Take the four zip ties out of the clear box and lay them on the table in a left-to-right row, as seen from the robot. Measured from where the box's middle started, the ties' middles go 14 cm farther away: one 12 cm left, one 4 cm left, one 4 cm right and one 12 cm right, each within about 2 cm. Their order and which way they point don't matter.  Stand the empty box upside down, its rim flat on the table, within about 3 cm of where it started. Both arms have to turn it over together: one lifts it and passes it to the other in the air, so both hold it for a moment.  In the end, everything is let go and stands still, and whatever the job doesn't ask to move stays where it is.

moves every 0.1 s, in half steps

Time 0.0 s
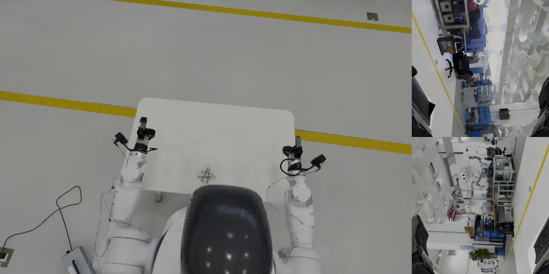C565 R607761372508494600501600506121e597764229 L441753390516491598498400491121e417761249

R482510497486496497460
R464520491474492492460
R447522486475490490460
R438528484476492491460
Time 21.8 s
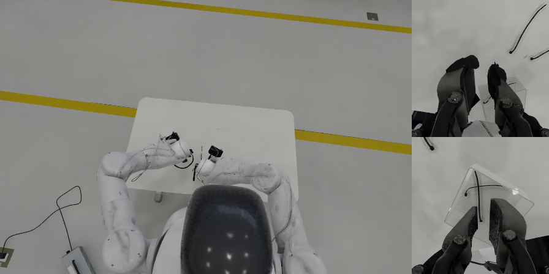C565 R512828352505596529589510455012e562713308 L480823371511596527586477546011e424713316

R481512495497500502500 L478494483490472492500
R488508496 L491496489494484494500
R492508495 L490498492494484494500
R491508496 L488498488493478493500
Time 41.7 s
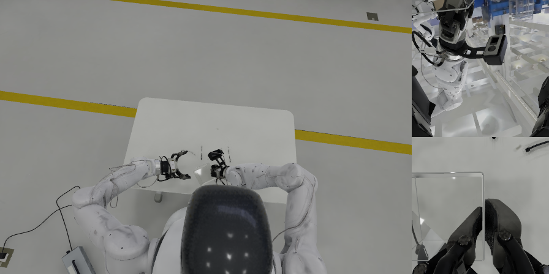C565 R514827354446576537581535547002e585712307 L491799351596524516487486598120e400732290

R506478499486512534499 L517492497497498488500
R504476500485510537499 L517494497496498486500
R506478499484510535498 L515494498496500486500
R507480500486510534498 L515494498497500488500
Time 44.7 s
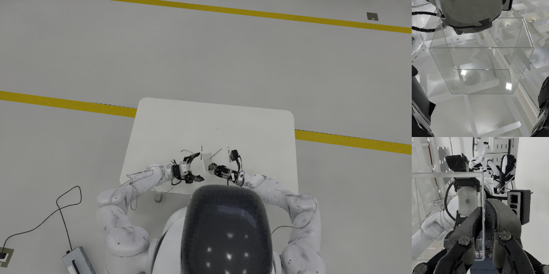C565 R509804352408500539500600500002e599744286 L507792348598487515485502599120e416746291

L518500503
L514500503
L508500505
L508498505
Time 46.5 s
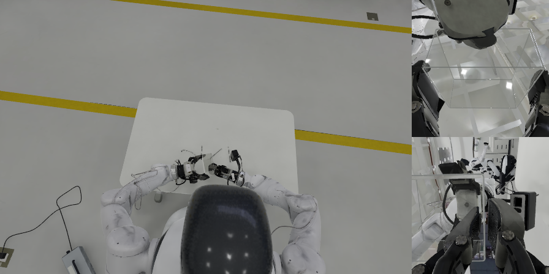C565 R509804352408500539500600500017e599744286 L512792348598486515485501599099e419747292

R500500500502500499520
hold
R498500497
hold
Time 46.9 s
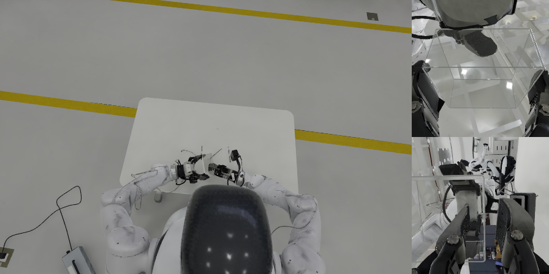C565 R509804352408500540500600500028e600743285 L512792348598486515485501599099e419747292

hold
R522500486
R545500477
R564504475 L501504502498500515490
R569502472e551500457 L501508502496500528490
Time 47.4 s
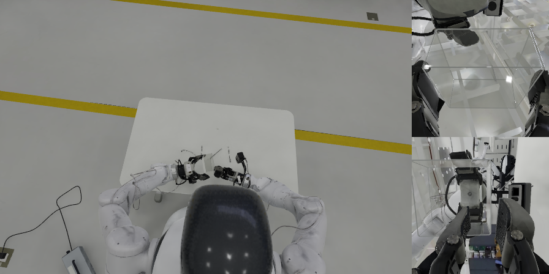C565 R517803348408500539500600501028e605742283 L512794348599494515485501599099e416746292

R555502478e541506456 L497498499496500521490
R541496494499504491500 L501504497496500524490
R528486499500504481500 L501516497495500534490
R526474505504504479500 L499522498496502535490
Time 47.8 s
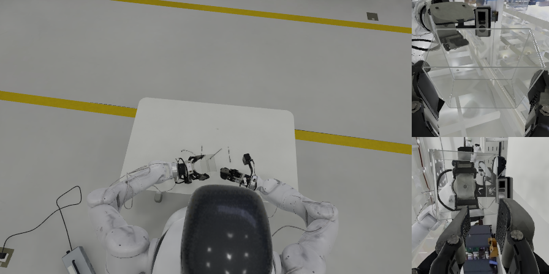C565 R525802346409508541509600501028e614739277 L512798348597517515484502599099e409740291

R528474507505504481500 L501530497496502535490
R526476505503504482500e540468480 L501536497495500538490
R524478504503502482500e536470478 L501536497495500538490
R523476507504504483500 L501534497494502536490
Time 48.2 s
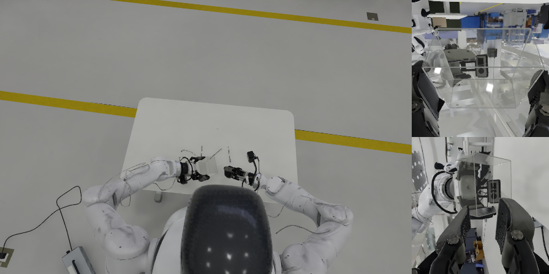C565 R529799347412520543523597502028e622732274 L511806348589544514483501599099e407737293

R523476507503504482500 L501534497494502536490
R520478506504502483500 L502536496494502536490e512504509
R520480506504502483500 L506534494494502536490e518508510
R519482505502502485500 L506534494493502535490
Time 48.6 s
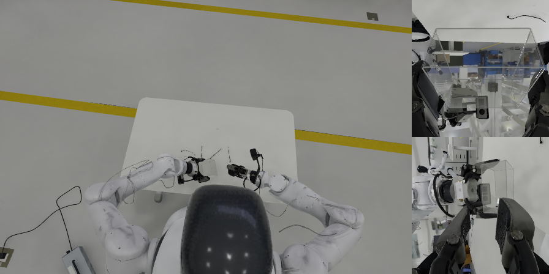C565 R533795348416529545534594503028e627726272 L510815348573568511483501599099e409737295

R518480503503502486500 L505534497495502534490
R518484503503502486500 L504536500496500535490
R517484504502502487500 L503538498495500538490
R517484504502502487500 L505536497494502536490
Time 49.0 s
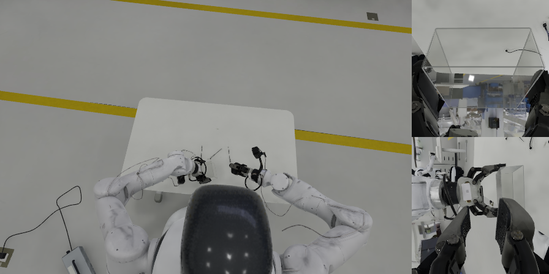C565 R536792349420537547543590503028e630722270 L510823348551585508483501599099e417737301

R515486505503502486500 L503536498494502536490
R514486503503502489500 L502538499494502536490
R513486502503502489500 L504538500494502536490
R514488503503502489500 L503540501493500539490
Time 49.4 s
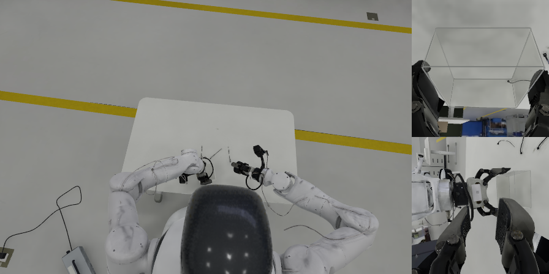C565 R539790349424543549551586503028e632719269 L509832348526596504483501599099e430739306

R511488503502502492500 L502538499493500539490
R511490503502502492500 L504532500496500521490e557516501
R511490503501500490500 L504526500e525516492
R511490503501500490500 L499522494
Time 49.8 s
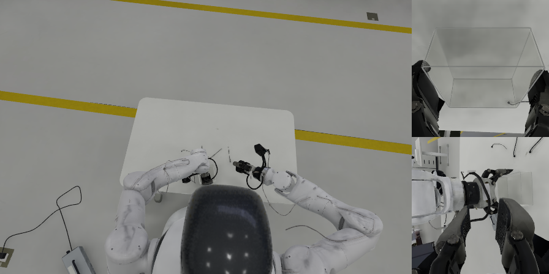C565 R541788350428547550556583503028e633716268 L509838349513599502482500598099e440741307

R511490503502502492500 L500516493
R508490502503502493500 L501508494500504500522
R508492502503500493500 L500506493500504500522
R508492502500500493500 L500498493498502501516
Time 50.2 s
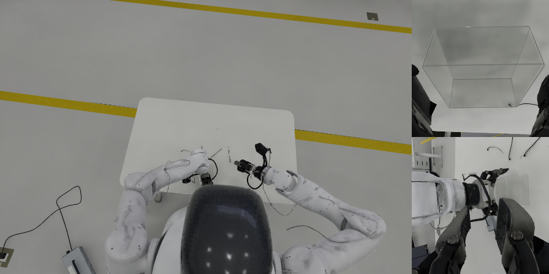C565 R543787350430550551560580504028e634715267 L509839348513599503483500598119e440741307

R508492502500502493500 L500492493
R506492501 L500464496
R507492503501500494500 L498438501
R507496503 L500454504
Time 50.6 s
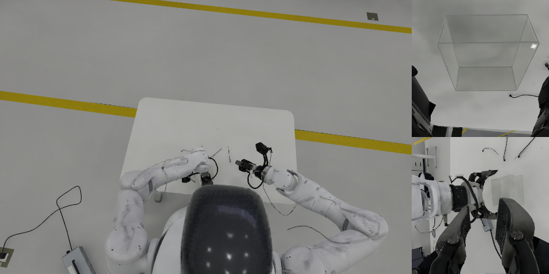C565 R544786350433553552563577503028e634714266 L509831348513599502483501599120e436739307

R504494502 L489456502503500489500
R503496501501500497500 L475446494504500479500
R503496501 L476458499504500483500
R503494501502500496500 L472466493502500485500
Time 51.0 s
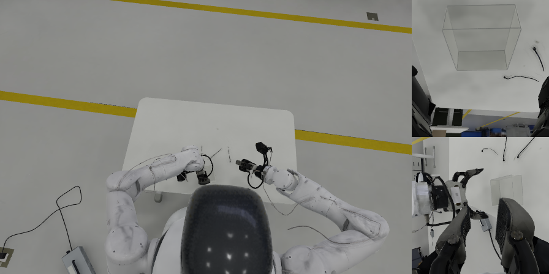C565 R544785350434554552564576503028e634713266 L506822348524597504483500599120e425736306

R505496504 L468466489501502483500
R504494502 L460468492501502486500e439494469
R504496502 L479482492500502493500e468502478
L486486492500500493500
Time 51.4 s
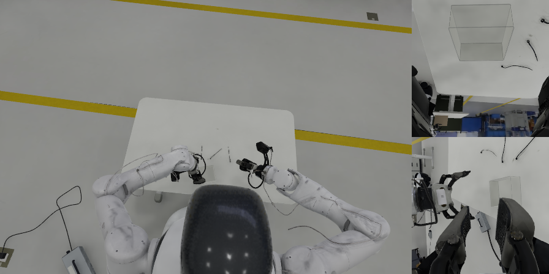C565 R545785351434554553565576503028e635713266 L500817347533594505483500599120e415735301

L485484491502502492500
R503498501501500497500 L480486494500502493500
L486488492499502494500
L487490494500500496500
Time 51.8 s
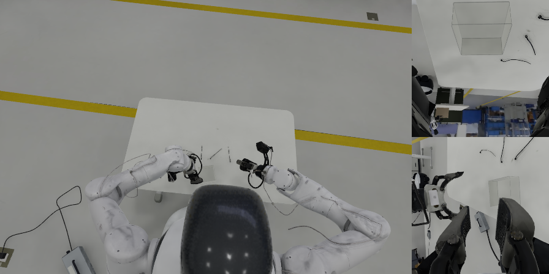C565 R545785351435555553566575503028e635713266 L497813347537593506483501599120e410733299

L489492493501502494500
L490492495
L489492493500502496500
L491492494
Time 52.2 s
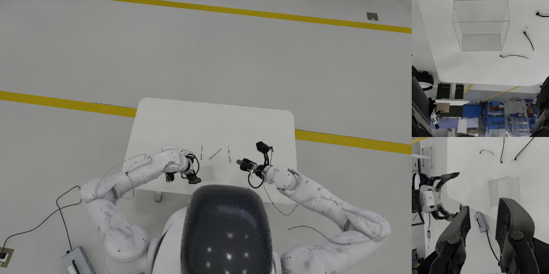C565 R545784351435555553566575504028e635712265 L495811346541591507483500599120e407732297

L494498494
L500500496
L501502494
L501502494
L501502494
L501502494
L501502494
L500500496
